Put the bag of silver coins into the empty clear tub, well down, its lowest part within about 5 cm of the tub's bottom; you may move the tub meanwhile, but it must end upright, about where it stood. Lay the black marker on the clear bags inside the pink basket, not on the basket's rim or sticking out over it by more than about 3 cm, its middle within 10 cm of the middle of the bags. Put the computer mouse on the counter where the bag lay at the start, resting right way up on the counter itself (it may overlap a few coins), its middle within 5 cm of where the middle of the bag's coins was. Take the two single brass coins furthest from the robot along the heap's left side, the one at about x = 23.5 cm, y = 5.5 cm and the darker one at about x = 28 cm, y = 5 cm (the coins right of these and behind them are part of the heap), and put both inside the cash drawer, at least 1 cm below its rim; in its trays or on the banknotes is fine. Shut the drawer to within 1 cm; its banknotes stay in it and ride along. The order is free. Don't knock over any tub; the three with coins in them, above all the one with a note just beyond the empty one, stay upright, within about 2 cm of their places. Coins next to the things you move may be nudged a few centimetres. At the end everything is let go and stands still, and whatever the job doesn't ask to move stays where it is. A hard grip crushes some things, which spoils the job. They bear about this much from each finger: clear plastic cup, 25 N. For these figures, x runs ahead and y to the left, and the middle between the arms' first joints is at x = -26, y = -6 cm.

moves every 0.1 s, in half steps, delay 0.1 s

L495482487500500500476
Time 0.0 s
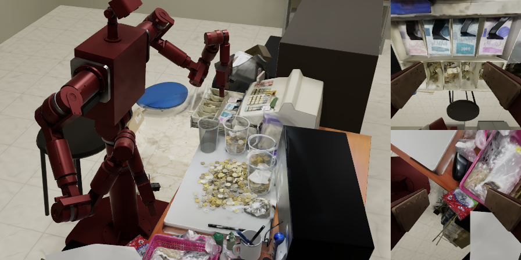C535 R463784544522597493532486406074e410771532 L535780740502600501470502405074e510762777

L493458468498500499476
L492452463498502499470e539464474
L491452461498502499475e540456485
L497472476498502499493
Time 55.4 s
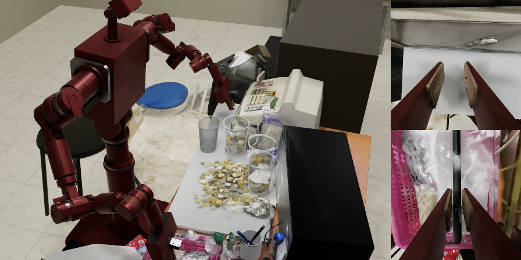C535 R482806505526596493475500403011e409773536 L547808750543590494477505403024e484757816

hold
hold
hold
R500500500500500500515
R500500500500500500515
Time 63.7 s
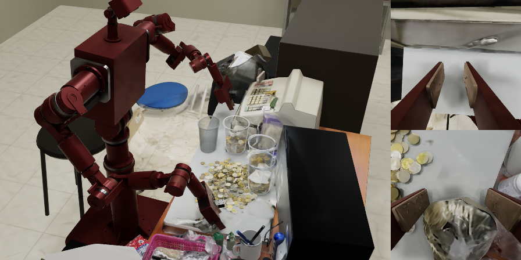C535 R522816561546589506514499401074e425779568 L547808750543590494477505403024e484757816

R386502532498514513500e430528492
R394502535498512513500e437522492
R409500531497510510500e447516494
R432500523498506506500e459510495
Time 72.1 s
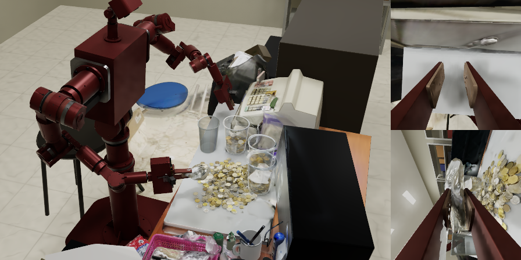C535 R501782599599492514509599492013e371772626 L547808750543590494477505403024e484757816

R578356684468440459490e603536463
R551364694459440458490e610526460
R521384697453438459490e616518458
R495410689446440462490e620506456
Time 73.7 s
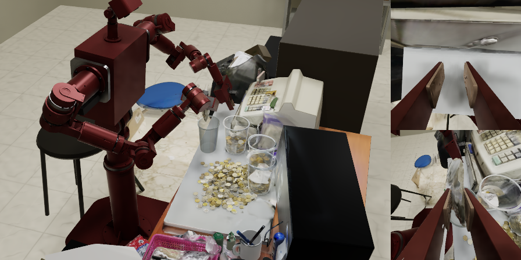C535 R513763677524570567593503464012e451759596 L547808750543590494477505403024e484757816

R506500492e505496496
hold
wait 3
R502534504496500502490e495506504
R503610510481496509490e489512512
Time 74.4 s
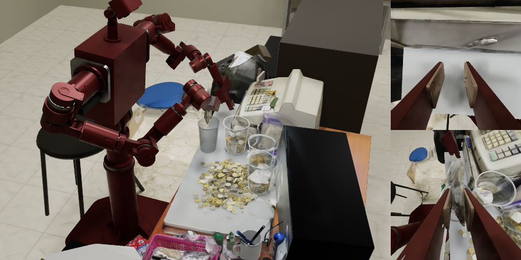C535 R514764676525573564593500464012e453757596 L547808750543590494477505403024e484757816

R498662506469494512490e486514517
R494632498474496509490e488512513
R495556497490498503490e494506505
R499510502
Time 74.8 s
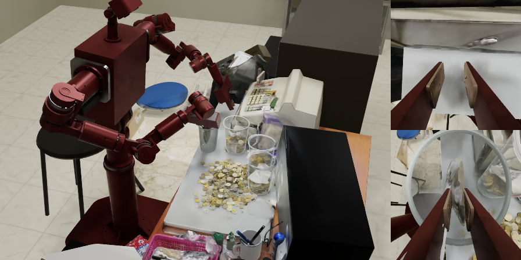C535 R514790676518584551594500466012e451759598 L547808750543590494477505403024e484757816

hold
hold
hold
R500500500500500500514
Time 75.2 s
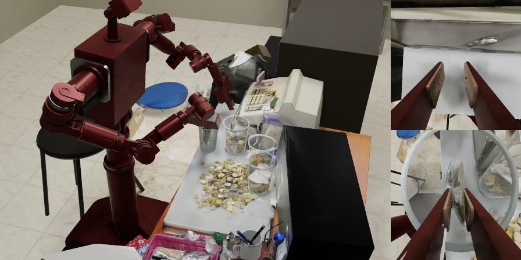C535 R514791676518584551594501466012e451759598 L547808750543590494477505403024e484757816

R500500500500500500513
hold
hold
hold
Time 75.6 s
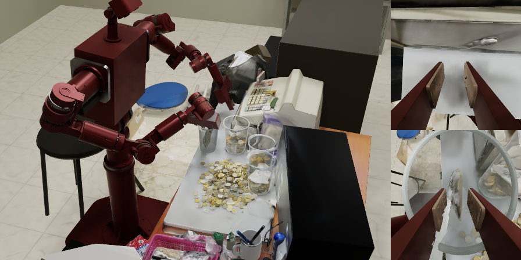C535 R514791676518584551594500466026e451759598 L547808750543590494477505403024e484757816

hold
R497456488503500500500
R492414477507500497500
R491408461512506494519
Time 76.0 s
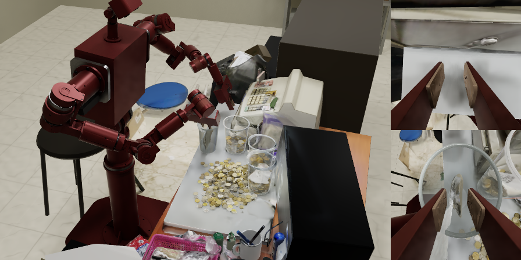C535 R513784675518583553594500467026e451759597 L547808750543590494477505403024e484757816

R488416445515512493519
R487418439515514493522
R487420439513514495518
R493456465507508497500
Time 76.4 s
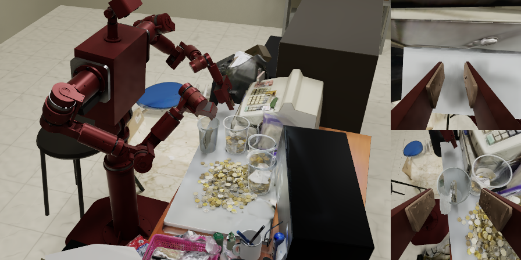C535 R511764664527576559591499459060e452760590 L547808750543590494477505403024e484757816

R499490492
hold
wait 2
R507508487500504500500e493508495
R523530450502518501500e476528485
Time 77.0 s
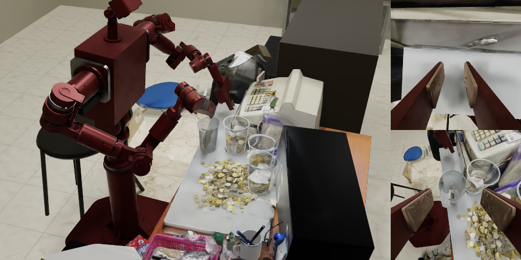C535 R511761661529574560590500456062e451761587 L547808750543590494477505403024e484757816

R538560399500536500500e448554473
R539590346496552502500e422572464
R522622297491564506500e394582459
R490640259483570507500e372582455
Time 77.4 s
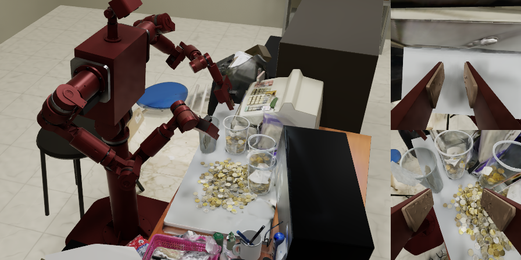C535 R518776635545576547573499431062e438772581 L547808750543590494477505403024e484757816

R450644230471572509500e358572455
R409632228465568512500e353556458
R380606242461560514500e356538461
R371574282462550512500e372522470
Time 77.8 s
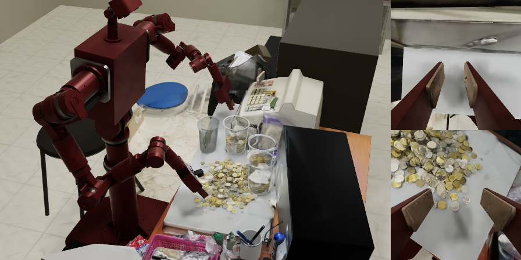C535 R505804579554584503530484406062e410785572 L547808750543590494477505403024e484757816

R388542336469536509500e401510476
R429520403480520508500e442502485
R473508466492506504500e477500494
R495502494
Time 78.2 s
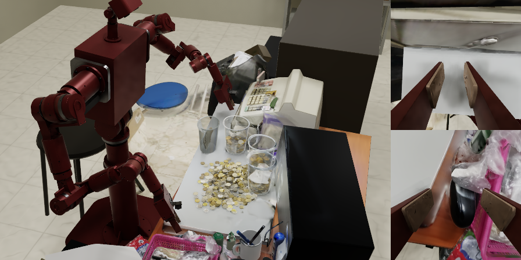C535 R486812548546585474509466406062e392788568 L547808750543590494477505403024e484757816

hold
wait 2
R503508495500496500500
R508518489500494500500
R505514489
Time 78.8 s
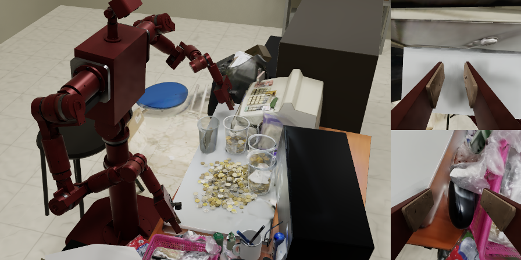C535 R487813548547585475511466407062e391788567 L547808750543590494477505403024e484757816

R507514493
R511522495
R507514497
R503506492
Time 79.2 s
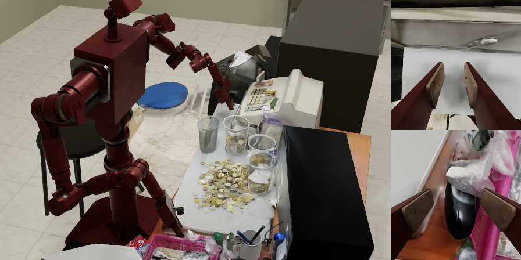C535 R489816546547585475511466407062e391788566 L547808750543590494477505403024e484757816

R500508486
R503512490
R506514495
R508512496
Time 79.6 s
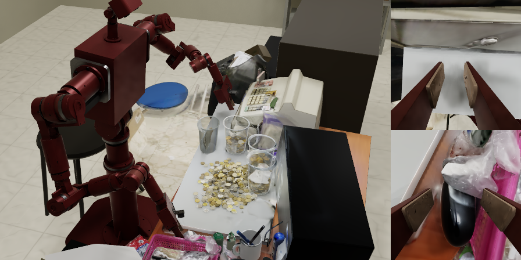C535 R489819544547585475512466407062e390788565 L547808750543590494477505403024e484757816

R505512496
R503506500500498500492
R502502501500498500492
R501500498500500500484
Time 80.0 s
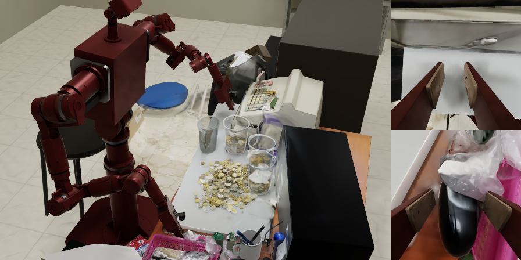C535 R490821543547585476512466407057e390788565 L547808750543590494477505403024e484757816

R498500499500500500484
R500500500500500500484
R500500500500500500492
R500500500500500500492
